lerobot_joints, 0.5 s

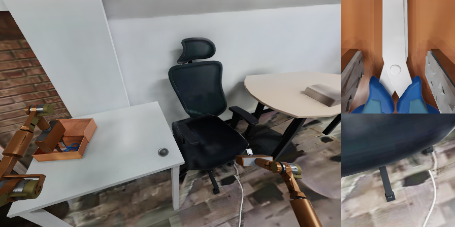R joints 116 -89 -69 -79 11 52 -8, 694 -418 -73, 67 1 -74, 3 -100 1, 84. L joints 35 71 -104 -57 -14 104 -92, 681 658 27, 1 0 -100, 99 12 1, 33. Base. Camera 163 -1 714, 77 3 -64, 2 -100 -2
{"right_j1.pos": 115.9, "right_j2.pos": -89.0, "right_j3.pos": -69.5, "right_j4.pos": -79.0, "right_j5.pos": 10.8, "right_j6.pos": 51.5, "right_j7.pos": -8.5, "right_grip.pos": 100, "left_j1.pos": 34.8, "left_j2.pos": 71.3, "left_j3.pos": -104.0, "left_j4.pos": -57.1, "left_j5.pos": -13.6, "left_j6.pos": 104.4, "left_j7.pos": -92.2, "left_grip.pos": 39, "forward.pos": 0.0, "left.pos": 0.0, "turn_left.pos": 0.0}

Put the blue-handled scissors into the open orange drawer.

{"right_j1.pos": 115.9, "right_j2.pos": -89.0, "right_j3.pos": -69.5, "right_j4.pos": -79.0, "right_j5.pos": 10.8, "right_j6.pos": 51.5, "right_j7.pos": -8.5, "right_grip.pos": 100, "left_j1.pos": 34.7, "left_j2.pos": 71.3, "left_j3.pos": -104.0, "left_j4.pos": -57.9, "left_j5.pos": -13.6, "left_j6.pos": 105.8, "left_j7.pos": -92.2, "left_grip.pos": 49, "forward.pos": 0.0, "left.pos": 0.0, "turn_left.pos": 0.0}
